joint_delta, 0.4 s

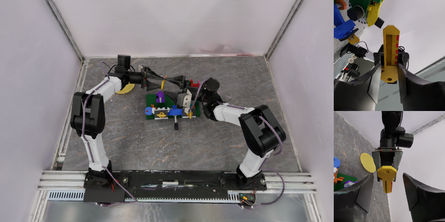R joints 29 100 51 56 -53 -52, 354 30 242, 13 99 8, 52 -13 85, 60. L joints -11 114 81 -9 70 -81, 397 58 217, 7 -97 -22, 54 -14 83, 31. Camera -160 0 962, 48 4 -88, 2 -100 -3

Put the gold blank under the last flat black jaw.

R516518516486535497499 L500500500499500500469
